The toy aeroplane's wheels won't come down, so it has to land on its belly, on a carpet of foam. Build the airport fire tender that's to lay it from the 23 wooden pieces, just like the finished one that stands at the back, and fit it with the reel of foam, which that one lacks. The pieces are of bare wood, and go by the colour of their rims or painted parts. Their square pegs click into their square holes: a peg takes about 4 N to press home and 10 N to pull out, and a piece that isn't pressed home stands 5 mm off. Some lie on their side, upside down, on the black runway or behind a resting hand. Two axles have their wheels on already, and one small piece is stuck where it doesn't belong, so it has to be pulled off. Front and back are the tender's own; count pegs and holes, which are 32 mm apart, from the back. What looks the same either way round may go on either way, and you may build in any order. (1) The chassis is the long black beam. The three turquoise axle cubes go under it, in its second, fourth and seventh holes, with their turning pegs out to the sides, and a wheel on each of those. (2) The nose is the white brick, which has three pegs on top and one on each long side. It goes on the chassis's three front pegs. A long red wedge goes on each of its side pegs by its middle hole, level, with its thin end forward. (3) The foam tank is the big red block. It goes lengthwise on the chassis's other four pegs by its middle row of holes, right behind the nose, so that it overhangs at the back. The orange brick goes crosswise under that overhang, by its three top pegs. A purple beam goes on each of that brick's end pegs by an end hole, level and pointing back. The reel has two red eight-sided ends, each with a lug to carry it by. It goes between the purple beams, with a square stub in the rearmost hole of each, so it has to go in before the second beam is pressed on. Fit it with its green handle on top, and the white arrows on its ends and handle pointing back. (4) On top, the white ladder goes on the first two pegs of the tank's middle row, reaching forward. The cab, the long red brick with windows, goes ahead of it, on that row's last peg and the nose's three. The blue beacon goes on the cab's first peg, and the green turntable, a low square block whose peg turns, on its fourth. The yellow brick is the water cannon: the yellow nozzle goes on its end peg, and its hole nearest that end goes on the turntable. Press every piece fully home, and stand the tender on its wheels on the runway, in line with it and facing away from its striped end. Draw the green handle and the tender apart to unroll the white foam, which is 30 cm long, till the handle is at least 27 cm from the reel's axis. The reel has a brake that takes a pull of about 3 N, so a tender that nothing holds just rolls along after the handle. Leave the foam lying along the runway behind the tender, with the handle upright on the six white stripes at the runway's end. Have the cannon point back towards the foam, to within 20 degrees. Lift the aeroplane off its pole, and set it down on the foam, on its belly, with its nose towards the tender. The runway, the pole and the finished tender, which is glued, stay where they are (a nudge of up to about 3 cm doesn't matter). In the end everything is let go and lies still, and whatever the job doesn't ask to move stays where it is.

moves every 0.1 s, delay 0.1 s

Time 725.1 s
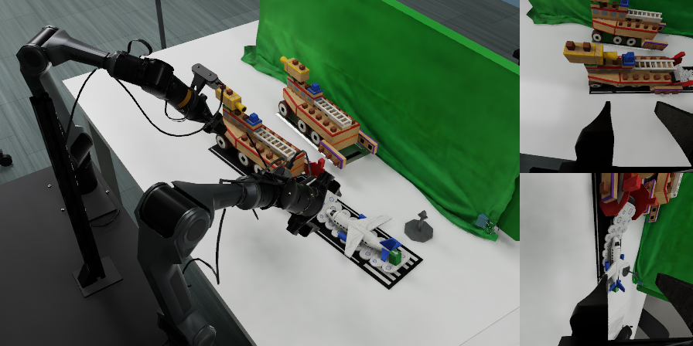C542 R533715458551573547553431550083 L468704519544581537566499425079

R492505487497501503500 L489502498500499501507
R493505487497501503500 L490501498
R493505487497501503500 L490501498
R493505487497502503500 L490502498
R494506489497502503500 L492503499
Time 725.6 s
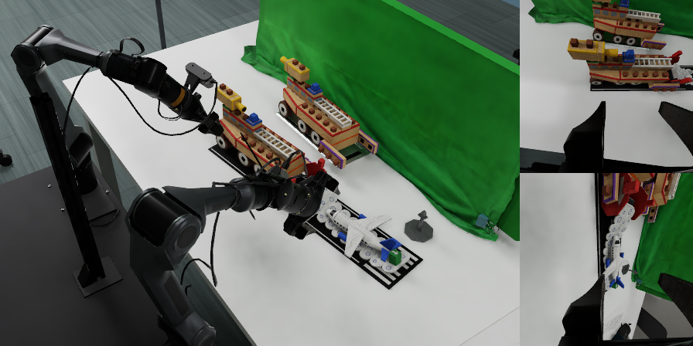C542 R531713456551573547552431550090 L465702518545581537566498425089

R495508491497502503500 L494504500
R496509493497501503500 L496504501
R496510493497501503500 L496505501
R496510494497500503500 L497505502
R496510494497500503500 L497505502
